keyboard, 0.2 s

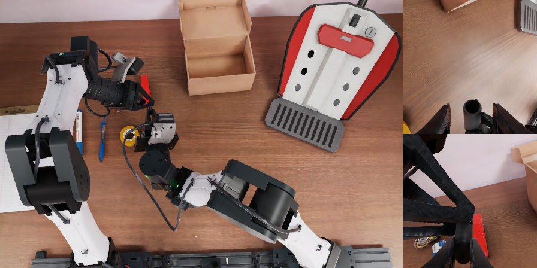R -132 787 345, -22 8 97, 93 33 18, 13. L -143 774 373, 68 73 7, 71 -64 -31, 34. Camera 913, 0 94 35, 100 0 0

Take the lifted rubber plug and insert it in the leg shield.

R> d2 s7 x8 L> a9 r9
